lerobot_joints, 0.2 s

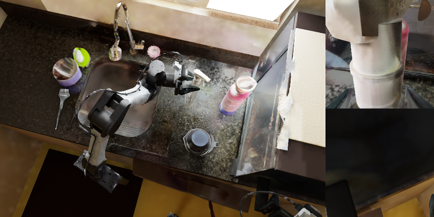R joints -52 70 75 -53 -41 -33, 272 -402 298, 82 0 -57, -3 -100 -4, 98. L joints -2 122 72 46 59 0, 520 68 180, 48 -87 -4, -87 -48 7, 46. Camera 79 -62 1118, 27 19 -94, 56 -83 0
{"right_j1.pos": -52.3, "right_j2.pos": 69.7, "right_j3.pos": 75.0, "right_j4.pos": -53.4, "right_j5.pos": -40.8, "right_j6.pos": -33.1, "right_grip.pos": 100, "left_j1.pos": -1.9, "left_j2.pos": 122.4, "left_j3.pos": 72.5, "left_j4.pos": 45.9, "left_j5.pos": 59.1, "left_j6.pos": -0.4, "left_grip.pos": 47}

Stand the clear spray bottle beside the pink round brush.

{"right_j1.pos": -52.3, "right_j2.pos": 69.7, "right_j3.pos": 75.0, "right_j4.pos": -53.4, "right_j5.pos": -40.8, "right_j6.pos": -33.1, "right_grip.pos": 100, "left_j1.pos": -2.4, "left_j2.pos": 116.7, "left_j3.pos": 68.0, "left_j4.pos": 49.5, "left_j5.pos": 44.1, "left_j6.pos": -1.0, "left_grip.pos": 30}
